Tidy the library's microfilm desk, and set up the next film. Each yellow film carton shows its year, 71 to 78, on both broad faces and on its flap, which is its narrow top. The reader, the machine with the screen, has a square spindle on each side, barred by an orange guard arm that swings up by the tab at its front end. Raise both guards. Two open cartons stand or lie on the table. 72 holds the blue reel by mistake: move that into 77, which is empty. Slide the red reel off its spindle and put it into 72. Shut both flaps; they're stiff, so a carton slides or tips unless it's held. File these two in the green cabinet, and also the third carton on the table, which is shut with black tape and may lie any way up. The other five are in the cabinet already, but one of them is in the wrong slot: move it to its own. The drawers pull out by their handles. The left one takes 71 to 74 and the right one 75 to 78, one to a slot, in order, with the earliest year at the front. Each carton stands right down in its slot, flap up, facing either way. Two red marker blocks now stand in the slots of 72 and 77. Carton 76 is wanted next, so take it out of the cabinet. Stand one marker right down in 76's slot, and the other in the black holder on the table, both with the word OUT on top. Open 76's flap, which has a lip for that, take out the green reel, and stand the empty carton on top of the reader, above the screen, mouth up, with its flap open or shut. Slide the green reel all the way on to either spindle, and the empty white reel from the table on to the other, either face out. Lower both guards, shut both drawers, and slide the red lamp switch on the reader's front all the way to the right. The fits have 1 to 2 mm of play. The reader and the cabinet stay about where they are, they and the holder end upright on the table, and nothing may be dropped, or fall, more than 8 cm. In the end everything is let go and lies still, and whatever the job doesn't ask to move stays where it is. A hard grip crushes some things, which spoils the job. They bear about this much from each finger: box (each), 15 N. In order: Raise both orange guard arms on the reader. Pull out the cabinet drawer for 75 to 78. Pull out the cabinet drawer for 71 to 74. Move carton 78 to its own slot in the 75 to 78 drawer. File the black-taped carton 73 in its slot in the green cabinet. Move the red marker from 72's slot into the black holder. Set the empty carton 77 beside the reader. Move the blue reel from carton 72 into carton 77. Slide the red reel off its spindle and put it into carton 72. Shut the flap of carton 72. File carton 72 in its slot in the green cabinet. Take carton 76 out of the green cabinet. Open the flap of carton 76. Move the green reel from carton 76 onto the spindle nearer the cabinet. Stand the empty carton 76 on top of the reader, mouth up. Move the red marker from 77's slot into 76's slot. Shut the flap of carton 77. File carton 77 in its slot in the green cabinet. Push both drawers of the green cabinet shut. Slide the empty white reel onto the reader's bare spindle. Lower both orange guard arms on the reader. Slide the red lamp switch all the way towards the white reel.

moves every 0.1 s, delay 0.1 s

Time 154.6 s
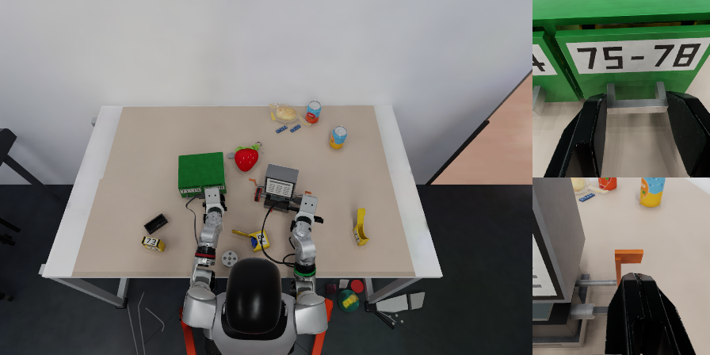C559 R541747378523533591597500475000e534753302 L457769394489544589599501511040e454750309

hold
hold
L502501487
L504501474
L506500463
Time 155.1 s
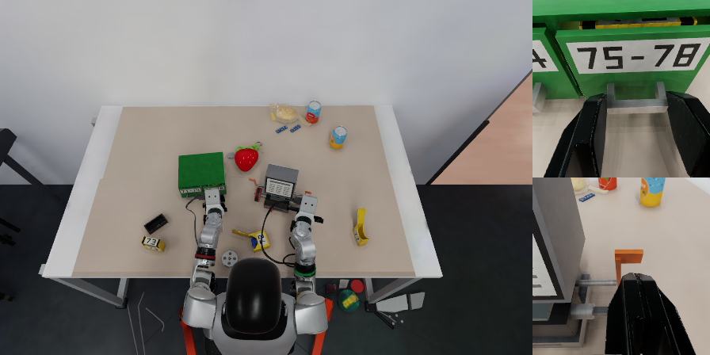C559 R541747378523533591597500475000e534753302 L457769392489543589599501511040e454751307

L506501460
L506501458
L506501459
L504500472
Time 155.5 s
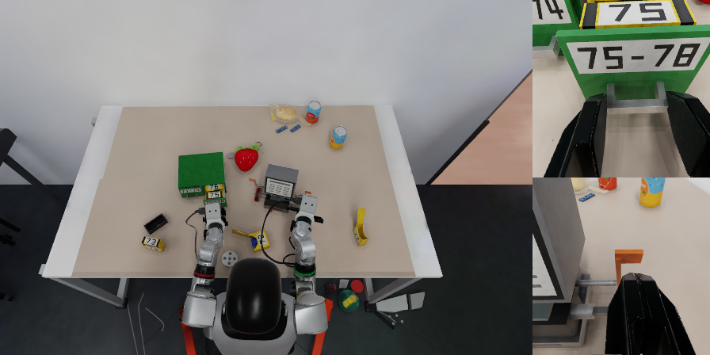C559 R541747378523533591597500475000e534753302 L458769378490543590599501511040e454757296

L503501476
L503502476
L505503475
L505505482
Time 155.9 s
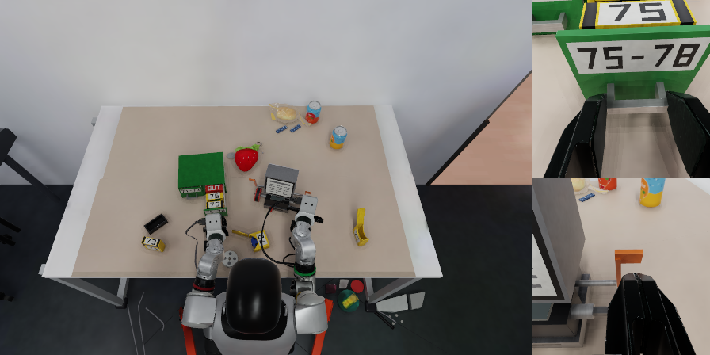C559 R541747378523533591597500475000e534753302 L459769369490543590599501511040e453758288

L505506485
L504506486
L504506486
L504506487499502499500
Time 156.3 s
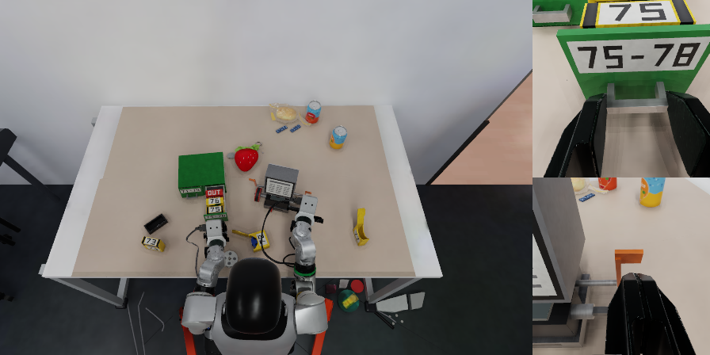C559 R541747378523533591597500475000e534753302 L460769365489542590599501512040e453759282

L504506487499503499500
L504507487498503499500
L504507488
L503507489498500500500
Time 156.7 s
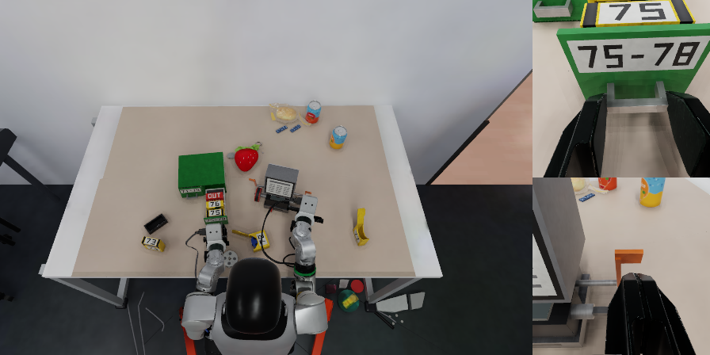C559 R541747378523533591597500475000e534753302 L460769362490541591599500511040e453759279

L503507492
L502507494
L502507495
L502507495
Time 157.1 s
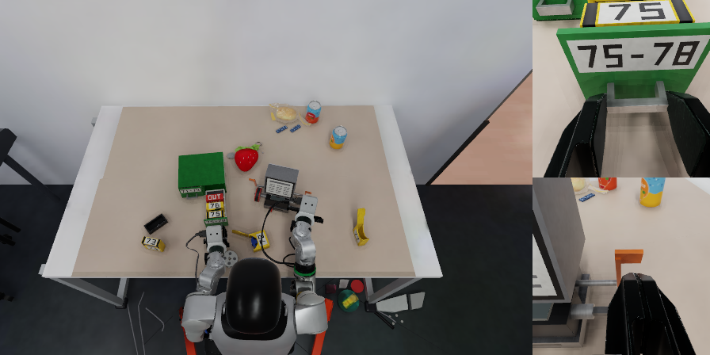C559 R541747378523534591597500475000e534753302 L460769361489540591599501511040e453758278

L502507495
L502507495
L502506496497501499500
L502506497
L502506497
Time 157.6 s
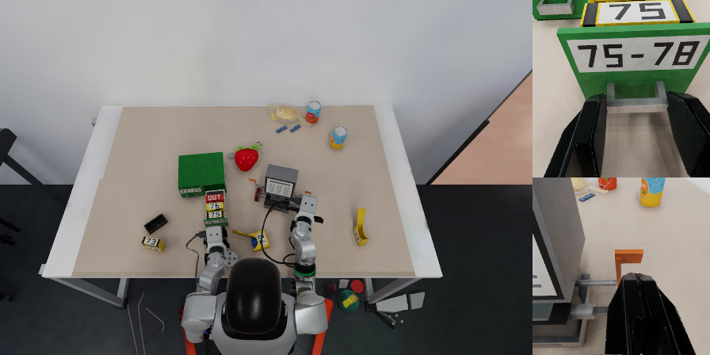C559 R541747378523534591597500475000e534753302 L461769360489540591599501511040e453758277

L501505498
L501504498
L501504498498500500519
L501504498498500500519
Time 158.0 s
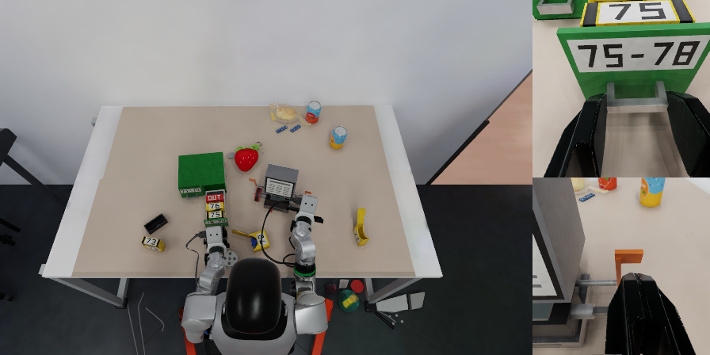C559 R541747378523534591597500475000e534753302 L461770360490542590599501511043e453758277

L499496502502499500512
L498494503503499500500
L498496502
L498497502
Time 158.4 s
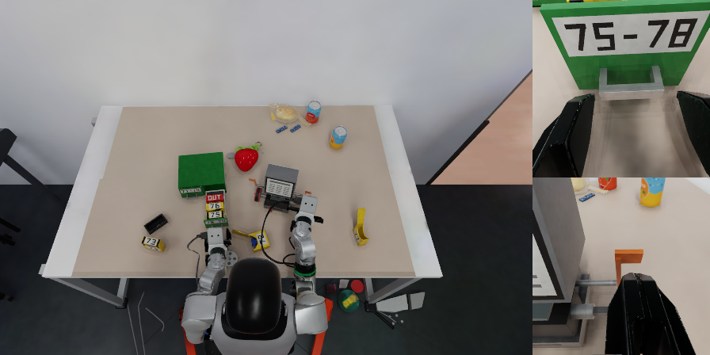C559 R541747378523534591597500475000e534753302 L462772359491544590600501510058e453758276

L498498501
L498495491
L499490481500501500500
L486488479499503498500
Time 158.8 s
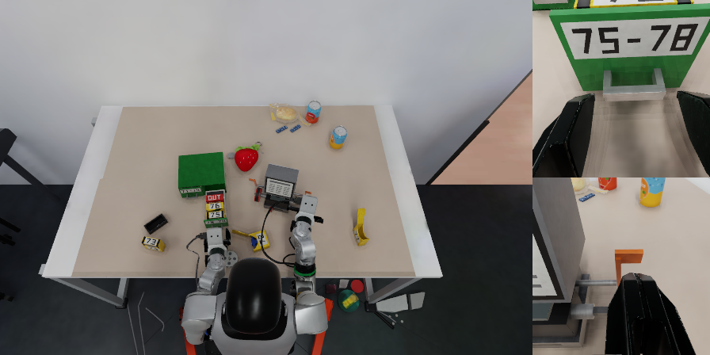C559 R541747378523534591597500475000e534753302 L461770358490543590599501511058e452758275

L474487483498506496500
L472490488498506496500
L473491495499505497500
L472492501500505498500
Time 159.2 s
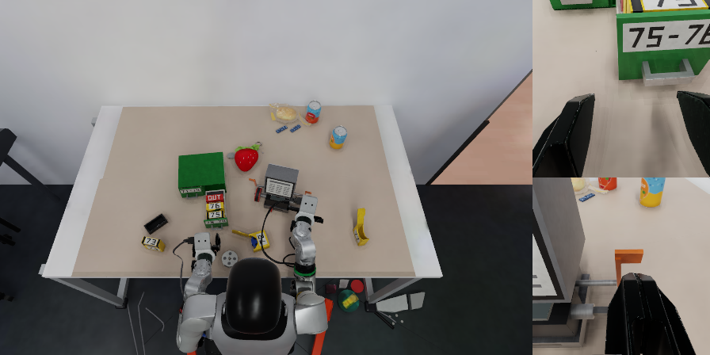C559 R541747378523534591597500475000e534753302 L453767353496545589600498505058e447756271

L468493505500505499500
L467493506500504499500
L471495513501504500500e476489509
L475497520501503500500e478490515
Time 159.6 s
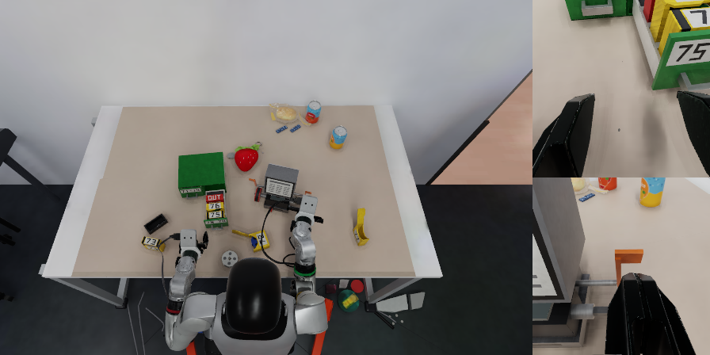C559 R541747378523534591597500475000e534753302 L443764355503545589600498498058e440753273

L477498525501503501500
L478499526501503500500
L482503527
L485505529499501501500
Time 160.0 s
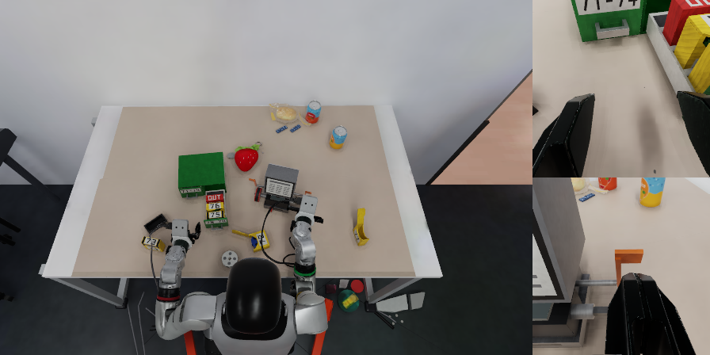C559 R541747378523534591597500475000e534753302 L437763364508543590600498492058e433750280

L488505528499501502500
L489505525
L491505518499500502500
L492503515
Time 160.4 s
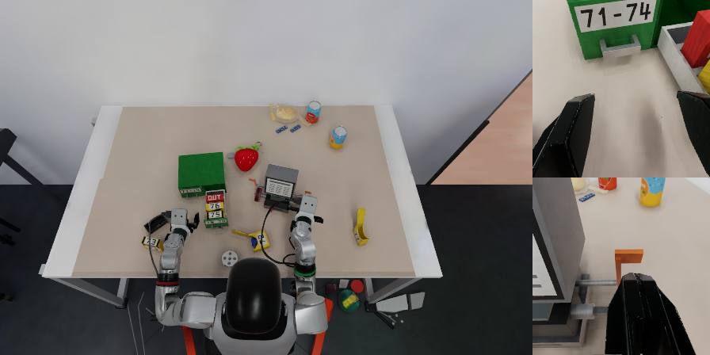C559 R541747378523534591597500475000e534753302 L436765374510544589599499490058e432748289

L493501514499500501500
L494500513
L494499511
L494499509
